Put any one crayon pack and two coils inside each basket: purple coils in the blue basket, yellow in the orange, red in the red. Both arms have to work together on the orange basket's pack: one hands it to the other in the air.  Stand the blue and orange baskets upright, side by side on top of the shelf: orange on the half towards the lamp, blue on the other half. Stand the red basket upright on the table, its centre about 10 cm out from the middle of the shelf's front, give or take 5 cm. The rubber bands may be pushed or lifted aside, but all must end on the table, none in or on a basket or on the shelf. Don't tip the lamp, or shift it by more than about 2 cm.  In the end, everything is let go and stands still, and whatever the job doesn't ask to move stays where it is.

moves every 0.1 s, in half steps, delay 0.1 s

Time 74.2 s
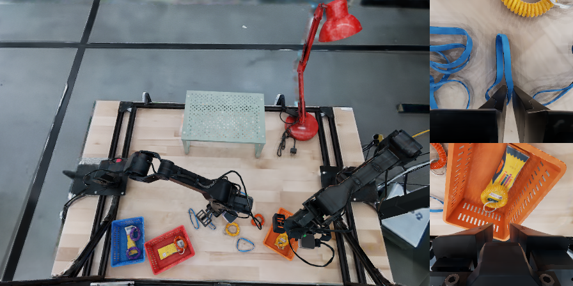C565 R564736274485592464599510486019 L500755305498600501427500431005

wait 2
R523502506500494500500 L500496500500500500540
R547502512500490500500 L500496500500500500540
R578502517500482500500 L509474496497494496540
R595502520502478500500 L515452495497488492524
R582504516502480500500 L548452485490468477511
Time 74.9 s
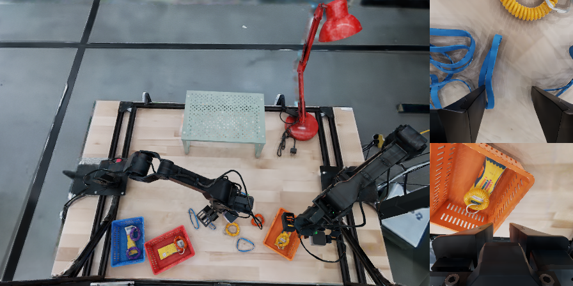C565 R575736277488592463599511495019 L501752304499600501429500430050

R559502512500484500500 L573464475484450466500
R528500507500492500500 L588480470481442461500
R511502502 L588486470479440461500
L587492472479442463500
L583496475482442465500
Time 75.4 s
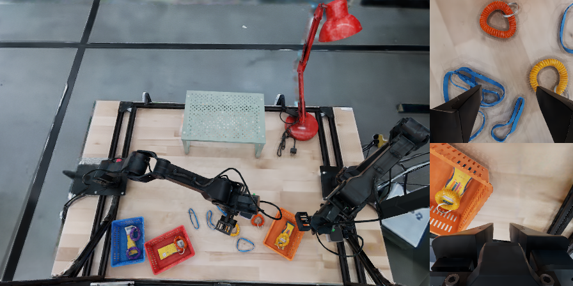C565 R585736279492592463599510504019 L520746298530595494466505406057

L566496480487456472500
L548496485490468479500
L521500494494484491500
L506500497
hold
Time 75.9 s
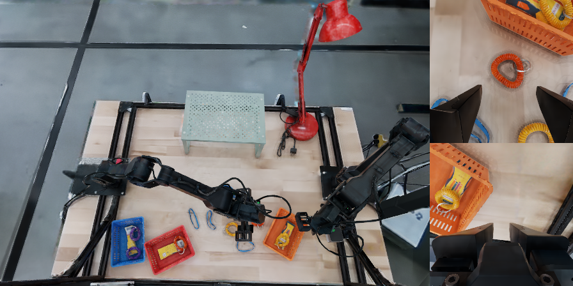C565 R585736279492592463599510504019 L532746294548588498496500400057

hold
hold
L516512499
L530524499
L536536498
L535538500
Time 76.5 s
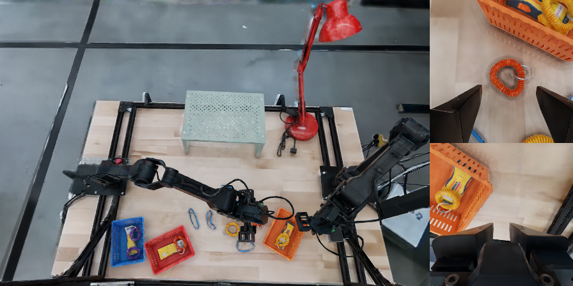C565 R585736279492592463599510504019 L535749294548588498496500400057

L526532499
L518524499
L508514499
L502504500
hold
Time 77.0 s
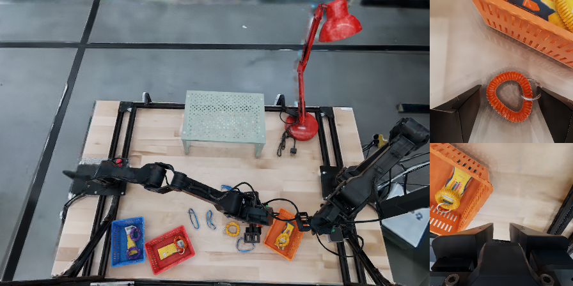C565 R585736279492592463599510504019 L540755294548588499497500400057

hold
L500502500500500500467
L500500500500500500467
L500502500500500500478
L500500500500500500495
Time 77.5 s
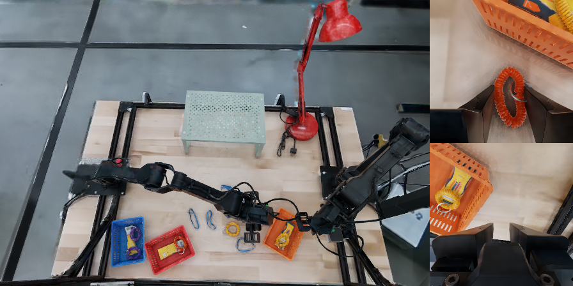C565 R585736279492592463599510504019 L540755294549587499497500400027

hold
hold
hold
L494474499
L487446496
L446432479501500506500
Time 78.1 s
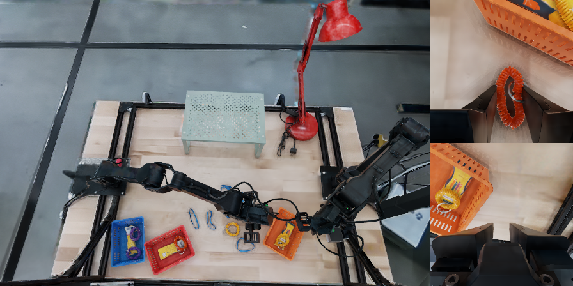C565 R585736279492592463599510504019 L539754294547588499496501400024

L409430467500500512500
L379448456501500516500
L372458456501500516500
L368468456501500516500
L368474454499500518500
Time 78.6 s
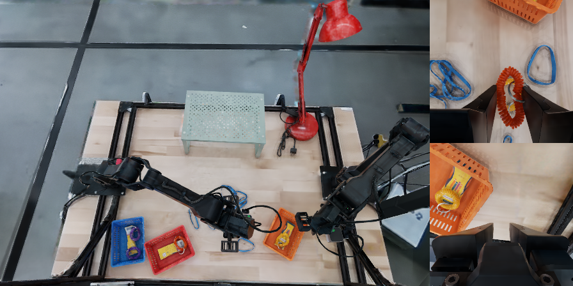C565 R585736279492592463599510504019 L514739284538593499496501400024

L366484453499500518500
L366492453501500516500
L366504453501500516500
L366512453501500518500
L366518453499500518500
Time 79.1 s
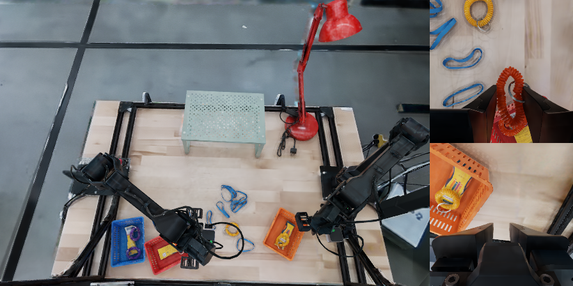C565 R585736279492592463599510504019 L481736273524597501496502400024

L366522453499500516500
L391528460500500512500
L413534469500500510500
L457536485499500506500
L487536494
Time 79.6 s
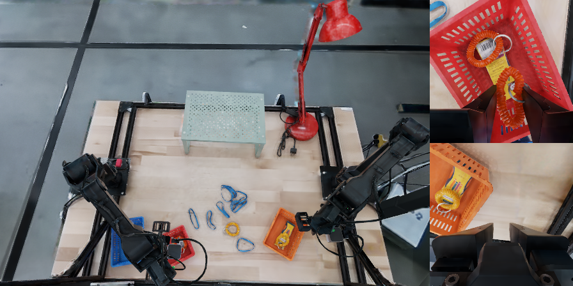C565 R585736279492592463599510504019 L454742264512599501496502400024

L502520498
L502506500
L502496498
hold
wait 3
R482498501499514496500 L502498500500500500528
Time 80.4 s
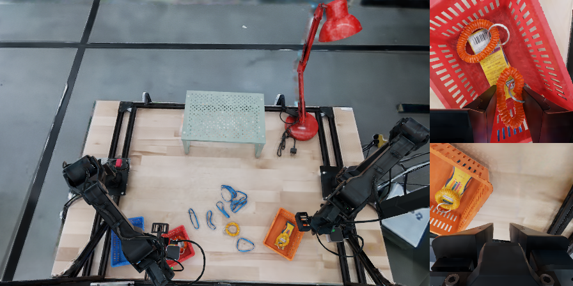C565 R585736279492592463599510504019 L453746263512599501496501400024

R464498502501526494500 L502496500500500500528
R438500503504544489500 L500496500500500500518
R423502501506554487500 L500496500
R411500502508564486500 L506474501501496496500
R411502502507564484500 L514452501502490489500
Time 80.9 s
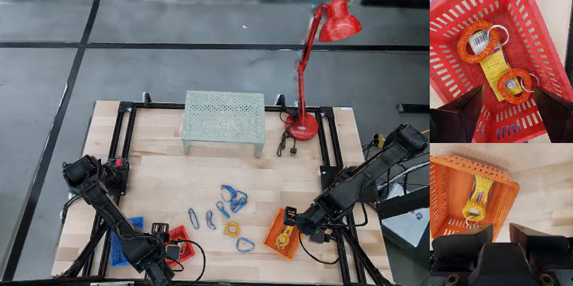C565 R572736279488594469596503472019 L453745263512599501496501400052

R409504502507566484500 L541446501505474471500
R409506504505566485500 L565450499508460454500
R409506502505566485500 L575458499507454448500
R409506504507566484500 L573466499507456448500
R411508504507566484500 L555478500507466460500
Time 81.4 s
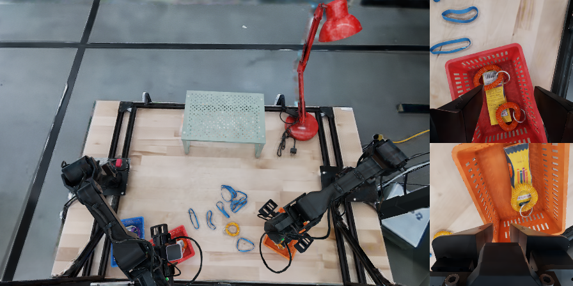C565 R549738280487598484565496424019 L466733263541590513524504403052

R411510504505566485500 L541482501505474471500
R411510502505566483500 L520492500501486486500
R411512502505566483500 L506498501
R415512503505564485500
R421512504506560487500
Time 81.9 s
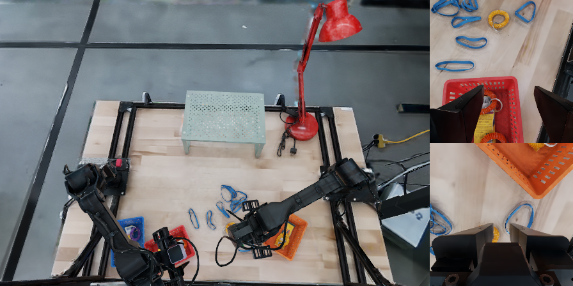C565 R527741280495600496513497401019 L473731263554581523538501408052

R439508501506546489500
R455506500505534491500
R476504500501516496500
R492502501
hold
